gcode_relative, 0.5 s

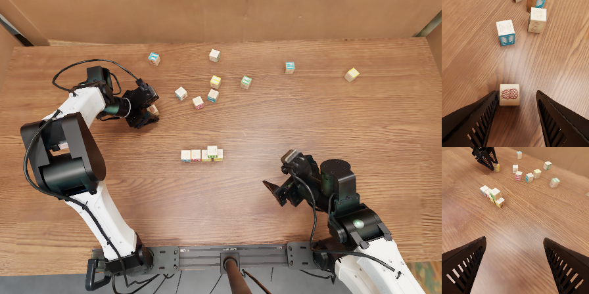R 218 -131 123, 57 51 -64, 66 -75 0, 93. L 455 254 34, 26 -53 -81, -86 -50 5, 56. Camera 66 33 790, 32 -1 -95, -3 -100 0

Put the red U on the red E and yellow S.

T1 G91 G1 X0.0 Y0.0 Z0.0 A0.0 B0.0 C0.0 S94.4
T2 G91 G1 X2.9 Y-5.2 Z11.6 A-0.6 B-1.1 C-0.2 S45.8
